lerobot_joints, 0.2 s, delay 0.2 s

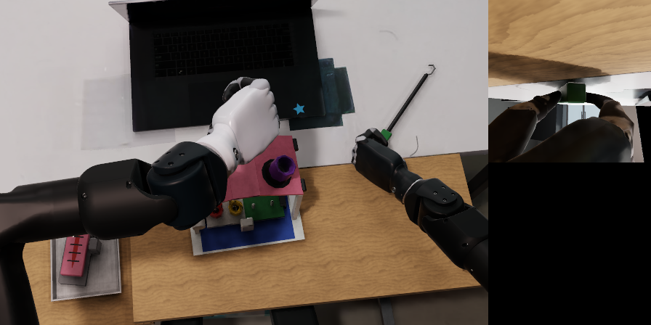R joints -53 -40 73 33 -97 2 -13, 585 -259 13, 72 -29 -63, 36 93 -2, 19, tips 10 94 161, 10 139 177, -5 100 117, -19 108 113, -38 117 111. L joints -99 34 -74 -9 35 6 -52, 506 8 324, 58 32 -75, 36 -93 -12, 36, tips 10 100 159, 11 159 162, 26 112 111, 34 109 111, 57 108 108. Camera 117 6 1117, 37 -1 -93, -3 -100 0
{"right_j1.pos": -52.8, "right_j2.pos": -39.8, "right_j3.pos": 73.4, "right_j4.pos": 33.4, "right_j5.pos": -96.9, "right_j6.pos": 1.9, "right_j7.pos": -12.7, "right_grip.pos": 30, "right_thumb_x.pos": 10.2, "right_thumb_y.pos": 93.7, "right_thumb_z.pos": 161.2, "right_index_x.pos": 10.0, "right_index_y.pos": 138.6, "right_index_z.pos": 176.7, "right_middle_x.pos": -4.9, "right_middle_y.pos": 100.5, "right_middle_z.pos": 117.3, "right_ring_x.pos": -19.4, "right_ring_y.pos": 108.3, "right_ring_z.pos": 113.0, "right_little_x.pos": -38.3, "right_little_y.pos": 117.3, "right_little_z.pos": 110.6, "left_j1.pos": -99.1, "left_j2.pos": 33.9, "left_j3.pos": -73.9, "left_j4.pos": -9.0, "left_j5.pos": 35.2, "left_j6.pos": 5.9, "left_j7.pos": -51.6, "left_grip.pos": 56, "left_thumb_x.pos": 10.1, "left_thumb_y.pos": 99.7, "left_thumb_z.pos": 158.6, "left_index_x.pos": 11.1, "left_index_y.pos": 159.0, "left_index_z.pos": 161.9, "left_middle_x.pos": 25.8, "left_middle_y.pos": 112.2, "left_middle_z.pos": 110.9, "left_ring_x.pos": 34.2, "left_ring_y.pos": 108.8, "left_ring_z.pos": 110.7, "left_little_x.pos": 57.4, "left_little_y.pos": 107.8, "left_little_z.pos": 107.6}

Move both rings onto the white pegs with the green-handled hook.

{"right_j1.pos": -52.8, "right_j2.pos": -39.8, "right_j3.pos": 73.4, "right_j4.pos": 33.4, "right_j5.pos": -96.9, "right_j6.pos": 1.9, "right_j7.pos": -12.7, "right_grip.pos": 0, "right_thumb_x.pos": 10.2, "right_thumb_y.pos": 93.7, "right_thumb_z.pos": 161.2, "right_index_x.pos": 10.0, "right_index_y.pos": 138.5, "right_index_z.pos": 176.6, "right_middle_x.pos": -4.9, "right_middle_y.pos": 100.5, "right_middle_z.pos": 117.3, "right_ring_x.pos": -19.4, "right_ring_y.pos": 108.3, "right_ring_z.pos": 113.0, "right_little_x.pos": -38.3, "right_little_y.pos": 117.3, "right_little_z.pos": 110.6, "left_j1.pos": -97.8, "left_j2.pos": 33.5, "left_j3.pos": -74.6, "left_j4.pos": -9.5, "left_j5.pos": 36.5, "left_j6.pos": 6.7, "left_j7.pos": -50.8, "left_grip.pos": 0, "left_thumb_x.pos": 10.1, "left_thumb_y.pos": 99.4, "left_thumb_z.pos": 158.6, "left_index_x.pos": 11.1, "left_index_y.pos": 158.8, "left_index_z.pos": 161.9, "left_middle_x.pos": 25.8, "left_middle_y.pos": 112.2, "left_middle_z.pos": 110.9, "left_ring_x.pos": 34.2, "left_ring_y.pos": 108.8, "left_ring_z.pos": 110.7, "left_little_x.pos": 57.4, "left_little_y.pos": 107.8, "left_little_z.pos": 107.6}
